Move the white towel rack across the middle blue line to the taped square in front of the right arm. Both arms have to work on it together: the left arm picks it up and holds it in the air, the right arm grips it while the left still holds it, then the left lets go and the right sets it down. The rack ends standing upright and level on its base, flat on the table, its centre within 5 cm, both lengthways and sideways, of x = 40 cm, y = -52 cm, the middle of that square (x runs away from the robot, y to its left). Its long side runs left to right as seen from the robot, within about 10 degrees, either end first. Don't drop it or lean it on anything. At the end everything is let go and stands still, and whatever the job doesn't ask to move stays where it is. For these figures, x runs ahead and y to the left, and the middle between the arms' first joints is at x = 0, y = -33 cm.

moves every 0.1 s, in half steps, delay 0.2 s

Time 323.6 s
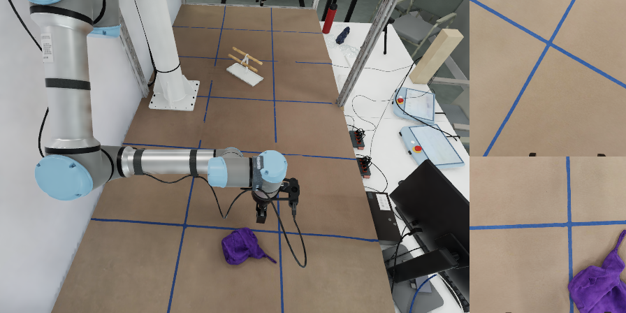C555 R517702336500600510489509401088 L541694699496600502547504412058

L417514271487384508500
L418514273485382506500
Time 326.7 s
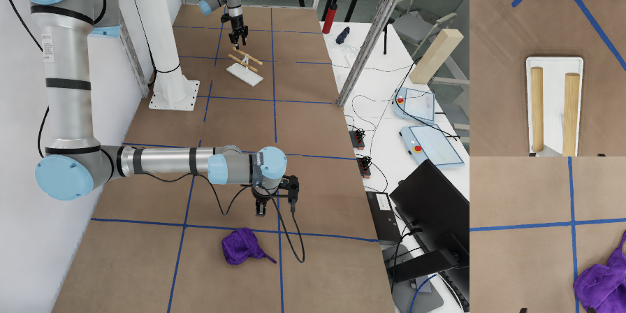C555 R517702340500600510486510402060 L509712599519597482571500571058

R493480674499546508500 L516558496
R490478701499554510500 L511546494500500500460
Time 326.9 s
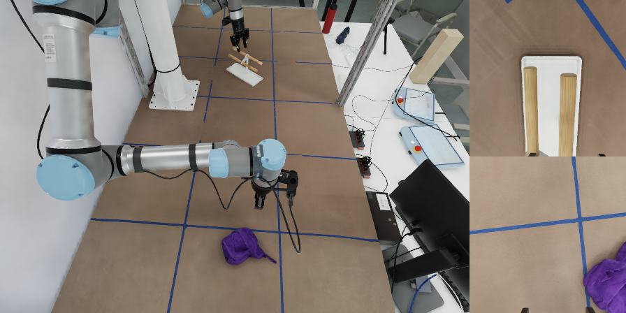C555 R517701346499600509480509403059 L510716599519597482571500571058

R490476719499558510500 L507534495500500500460
R490474729501560510500 L505520495500500500460
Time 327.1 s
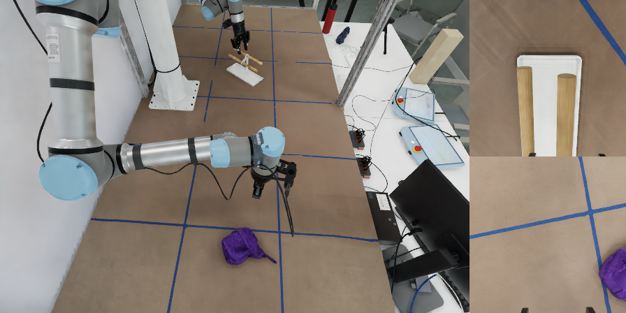C555 R517700356498600509470508405059 L511719599519597482571500571058

R491472737501562510500 L502512498
R489472739503562510500 L502504498500500500460
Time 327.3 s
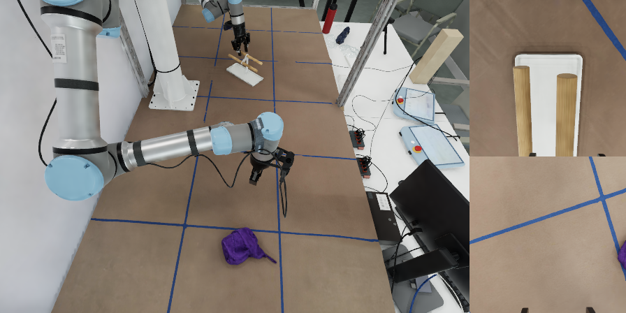C555 R516699369497600509459508409059 L512722599519597482571500571050

R489472741503564510500 L500500500500500500473
R487472742503564510500 L500498500500500500481
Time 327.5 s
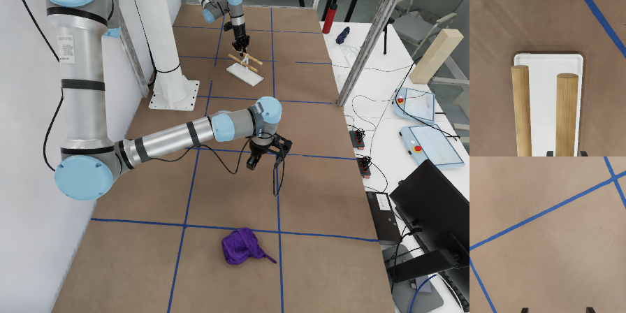C555 R516697383496599510447507415059 L512723598519597482571500571023

R488472744506564511500 L500496500500500500482
R488472744505564509500 L500486500500500500484
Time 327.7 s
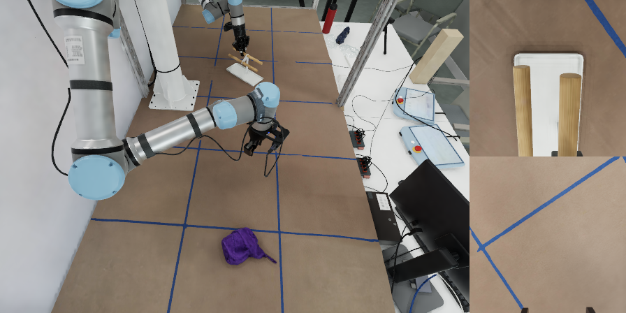C555 R516696394496599511439506421059 L512723598519597482571500571018

R488472744507564509500 L500478500500500500484
R488472744507564509500 L501452496500502500484
